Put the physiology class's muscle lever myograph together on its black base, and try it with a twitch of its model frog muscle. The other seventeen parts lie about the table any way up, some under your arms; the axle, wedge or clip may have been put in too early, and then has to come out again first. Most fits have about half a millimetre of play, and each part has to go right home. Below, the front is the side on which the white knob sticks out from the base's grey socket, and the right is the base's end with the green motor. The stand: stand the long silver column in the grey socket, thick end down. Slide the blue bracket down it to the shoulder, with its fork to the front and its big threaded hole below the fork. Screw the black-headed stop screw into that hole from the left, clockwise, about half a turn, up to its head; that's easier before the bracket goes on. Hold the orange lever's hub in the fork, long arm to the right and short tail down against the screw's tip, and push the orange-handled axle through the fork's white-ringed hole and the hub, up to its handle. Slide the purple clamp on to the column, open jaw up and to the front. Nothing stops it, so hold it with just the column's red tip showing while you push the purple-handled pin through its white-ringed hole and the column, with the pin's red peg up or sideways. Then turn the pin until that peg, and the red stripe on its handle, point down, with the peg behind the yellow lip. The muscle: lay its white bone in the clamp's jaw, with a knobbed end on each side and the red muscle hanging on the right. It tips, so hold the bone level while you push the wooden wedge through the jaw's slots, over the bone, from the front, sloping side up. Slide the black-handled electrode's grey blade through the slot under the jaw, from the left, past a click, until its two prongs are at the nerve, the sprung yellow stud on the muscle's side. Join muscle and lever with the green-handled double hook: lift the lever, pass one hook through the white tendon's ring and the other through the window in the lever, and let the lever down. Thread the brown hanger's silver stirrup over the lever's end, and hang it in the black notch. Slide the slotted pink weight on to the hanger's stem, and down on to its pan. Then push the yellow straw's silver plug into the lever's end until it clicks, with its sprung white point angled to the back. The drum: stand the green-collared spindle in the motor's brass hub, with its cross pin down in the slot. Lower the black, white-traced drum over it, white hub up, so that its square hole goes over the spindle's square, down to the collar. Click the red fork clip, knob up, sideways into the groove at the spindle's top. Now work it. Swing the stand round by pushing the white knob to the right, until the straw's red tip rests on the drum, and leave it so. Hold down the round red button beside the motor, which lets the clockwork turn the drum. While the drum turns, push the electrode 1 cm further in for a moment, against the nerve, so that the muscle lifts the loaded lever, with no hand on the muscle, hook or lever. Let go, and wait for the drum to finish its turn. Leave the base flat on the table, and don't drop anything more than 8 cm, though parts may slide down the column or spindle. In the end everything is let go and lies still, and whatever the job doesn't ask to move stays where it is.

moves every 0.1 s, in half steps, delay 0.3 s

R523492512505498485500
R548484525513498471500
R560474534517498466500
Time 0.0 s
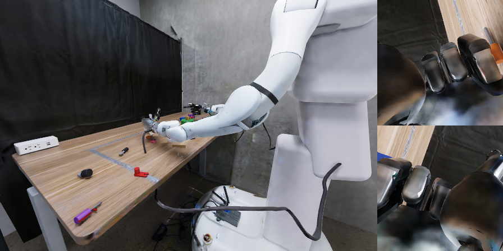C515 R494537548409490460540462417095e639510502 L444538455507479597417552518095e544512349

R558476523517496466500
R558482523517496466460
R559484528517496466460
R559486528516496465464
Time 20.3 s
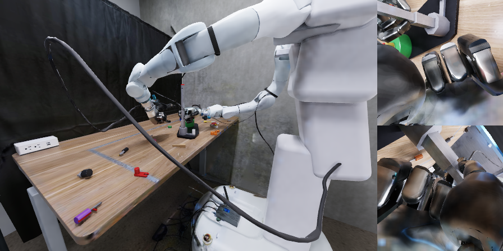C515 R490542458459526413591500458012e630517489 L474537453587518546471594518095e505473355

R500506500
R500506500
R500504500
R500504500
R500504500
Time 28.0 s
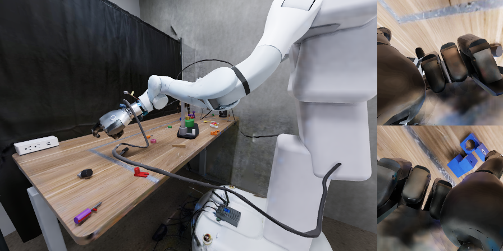C515 R488550559513597522589499454091e603481523 L405548393444571543464526410047e527502353

L514514450493488500500
L516512437489484502500
L524520427488482500500e534526517
L517516450493488500500e530524522
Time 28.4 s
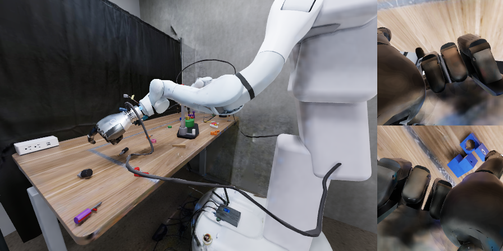C515 R488550559513597522589499454091e603481523 L407550381440573533473519406047e531506355

L522520454496488498500
L522514440491486501500
L526514431488484500500
L520514451493488500500e523516519
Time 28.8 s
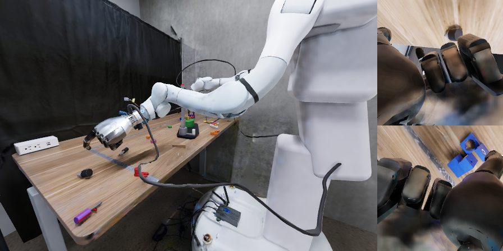C515 R488550559513597522589499454091e603481523 L411553371437574522482513403047e536509357

L517512459493490500500e522516524
L522518466496490498500
L518514464495492499500
L514510468495492499500
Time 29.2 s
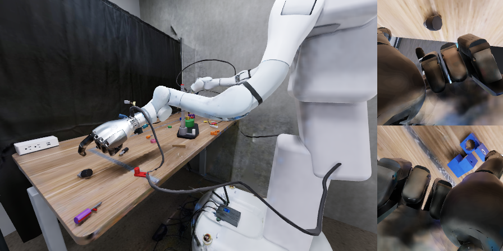C515 R488550559513597522589499454091e603481523 L414554360434574511490506401047e539512359

L512508474496494498500e515510521
L511508479497496499500e517510525
L512512488502496499500
L510508485499496498500
